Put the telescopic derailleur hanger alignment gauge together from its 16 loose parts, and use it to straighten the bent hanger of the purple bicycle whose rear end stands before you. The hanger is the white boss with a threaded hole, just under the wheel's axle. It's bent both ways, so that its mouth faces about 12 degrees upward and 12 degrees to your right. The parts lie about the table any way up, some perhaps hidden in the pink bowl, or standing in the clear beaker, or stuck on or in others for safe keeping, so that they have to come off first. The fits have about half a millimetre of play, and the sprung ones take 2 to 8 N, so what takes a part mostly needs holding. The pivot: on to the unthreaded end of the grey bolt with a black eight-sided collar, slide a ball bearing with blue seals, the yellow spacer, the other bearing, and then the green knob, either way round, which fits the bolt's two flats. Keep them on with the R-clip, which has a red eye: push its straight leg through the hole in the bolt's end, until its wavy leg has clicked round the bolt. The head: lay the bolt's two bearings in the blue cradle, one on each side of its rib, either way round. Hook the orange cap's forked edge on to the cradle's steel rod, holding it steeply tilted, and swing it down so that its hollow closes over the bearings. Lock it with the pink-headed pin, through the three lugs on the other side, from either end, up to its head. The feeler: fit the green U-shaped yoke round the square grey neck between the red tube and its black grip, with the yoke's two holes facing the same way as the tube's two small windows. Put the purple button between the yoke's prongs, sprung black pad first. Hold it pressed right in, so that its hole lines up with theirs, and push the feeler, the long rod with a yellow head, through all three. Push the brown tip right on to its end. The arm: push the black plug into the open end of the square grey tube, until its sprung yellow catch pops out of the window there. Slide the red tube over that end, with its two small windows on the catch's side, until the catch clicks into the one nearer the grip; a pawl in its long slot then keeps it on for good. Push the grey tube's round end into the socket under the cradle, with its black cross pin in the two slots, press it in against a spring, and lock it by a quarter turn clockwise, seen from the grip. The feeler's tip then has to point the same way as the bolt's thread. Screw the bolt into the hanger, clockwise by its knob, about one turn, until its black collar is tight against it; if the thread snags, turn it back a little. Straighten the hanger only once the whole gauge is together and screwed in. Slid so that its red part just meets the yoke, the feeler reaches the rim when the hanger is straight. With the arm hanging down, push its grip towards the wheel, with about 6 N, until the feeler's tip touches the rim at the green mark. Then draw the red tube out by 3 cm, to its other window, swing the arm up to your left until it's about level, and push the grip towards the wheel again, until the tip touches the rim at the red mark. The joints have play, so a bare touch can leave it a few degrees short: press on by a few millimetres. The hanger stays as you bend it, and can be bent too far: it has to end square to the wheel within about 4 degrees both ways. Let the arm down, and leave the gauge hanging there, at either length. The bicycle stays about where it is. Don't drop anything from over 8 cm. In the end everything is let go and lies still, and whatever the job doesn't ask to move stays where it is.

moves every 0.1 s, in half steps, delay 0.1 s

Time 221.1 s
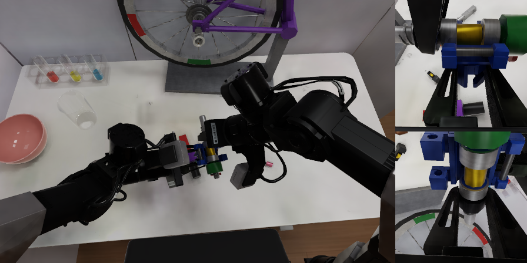C565 R505623304446581521417453471026 L505632298589536528521522405030

hold
L502496500
L502496500
L502496500
L502496500
L502496500
hold
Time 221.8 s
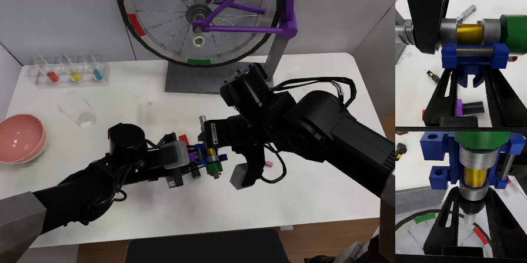C565 R505623304446582522417453471026 L505632298589536528521522405030

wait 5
R502498500
R506496500498498500490
R508494498
R512494499496500500490
R510494501 L496506502
R508496502 L496506502
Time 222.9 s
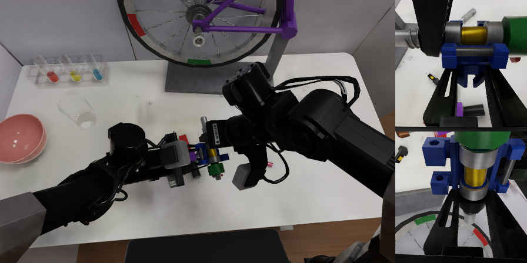C565 R505623304446582519417452471026 L506631297590535528521522405030

R506498502 L496506500
R506498502 L498506500
R506498502 L498504500
R506498502
R504498502
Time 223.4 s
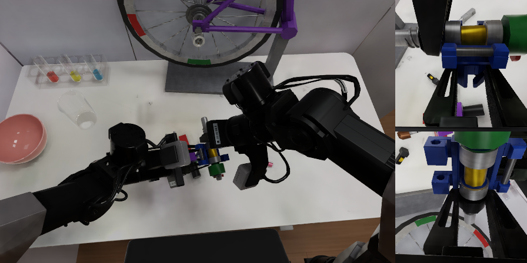C565 R506623304446582519417452471026 L506631297590535527521522405030

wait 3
R498498498
R494496498504502500490
R494500500
R494504500502500500490
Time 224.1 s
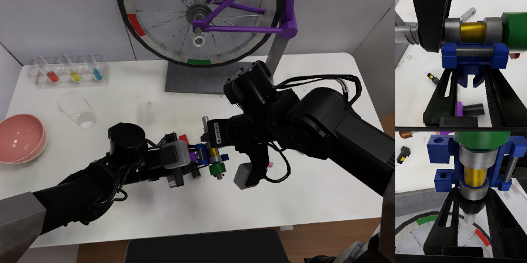C565 R506623304447582520417453472026 L506631297590535528521522405030

R496506500
R496506500
R496506500
R498504498
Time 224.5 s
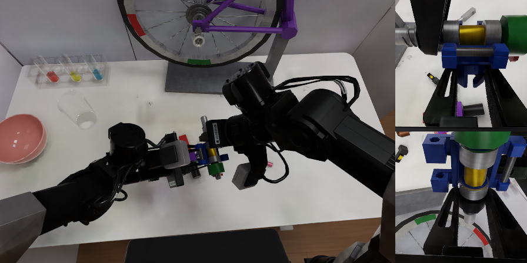C565 R505623304446582520417452471026 L506631297590535528521522405030

hold
hold
hold
hold
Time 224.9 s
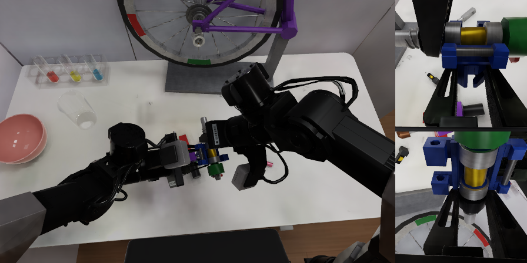C565 R505623304447582520417453471026 L506631297590535528521522405030

hold
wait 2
R498500500500500500514
R498498500500500500509
R500500500500500500507
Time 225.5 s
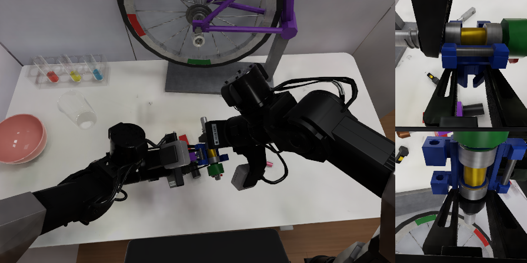C565 R505623304447582520417453471031 L506631297589535527521522405030

hold
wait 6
R506490502
R514478507
R527472515502508496511 L496500500
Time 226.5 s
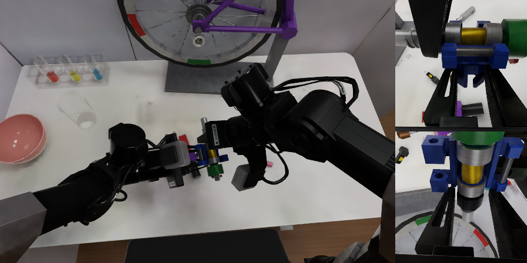C565 R506622303447582520417453471035 L506631297589535527521522405030

R541474524502516494511 L492500500
R556518543505534484518 L463502478506510498490
R565558559509550476513 L434502455512520497490
R573588562508556470519 L434502459510516499490
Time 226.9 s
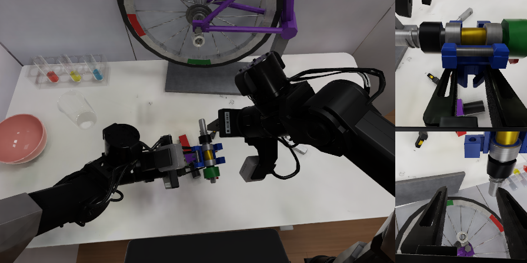C565 R514621310457584532410460485054 L502631295591533524515525405030

R575600564506558468514 L451504471506510498490
R577602568506560468515 L477500485
R577606568504560466509 L488502493
R577606568504560466500 L496500496
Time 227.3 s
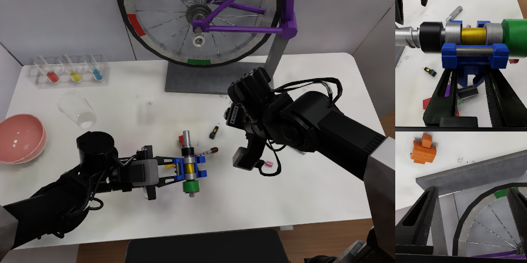C565 R529637324493586550405479523075 L494632290593531519510529405030

R574608570504560466500 L498500496
R567604562502554470500 L498500496
R559598555497546472500 L498500496
R538570534495528480500 L498502496
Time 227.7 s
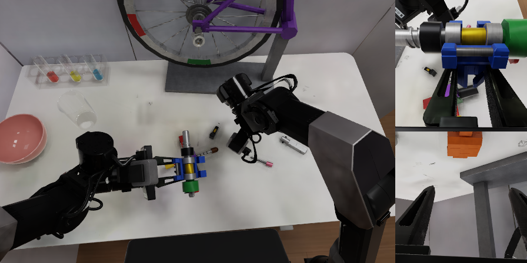C565 R543653336530581550420493559078 L494632290593531519510529405030

R521548519497514490500
R510526507496506496500
R504506502
hold
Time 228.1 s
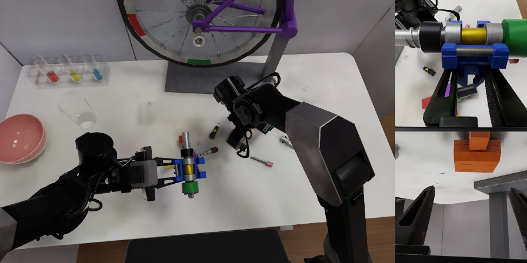C565 R547661340540580545426500567078 L494632289593531519509529405030

hold
hold
hold
R504514504500498500484
R506526508500498498484
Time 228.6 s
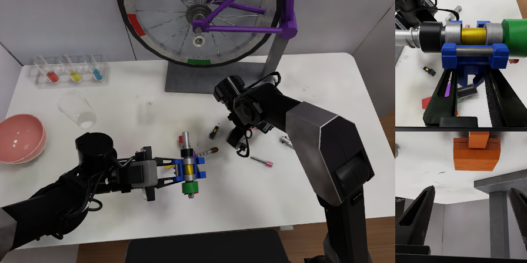C565 R547661340540580545426500567074 L494632289593531519509529405030

R506522504498498498491
R506524504
R506524506
R508524506
